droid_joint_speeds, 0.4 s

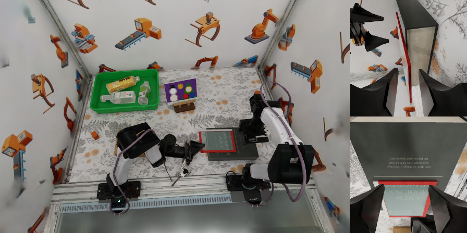R joints -6 73 54 -71 5 86, 195 -306 97, -1 -9 -100, -100 3 1, 69. L joints -58 119 29 75 39 101, 169 -102 51, -11 -98 -18, 2 17 -98, 33. Camera -193 27 950, 52 -1 -85, -5 -100 -2

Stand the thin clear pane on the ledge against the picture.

[0.01, -0.02, -0.02, 0.00, 0.02, 0.01, 0.27, 0.00, 0.00, 0.00, -0.01, -0.01, 0.00, 0.65]
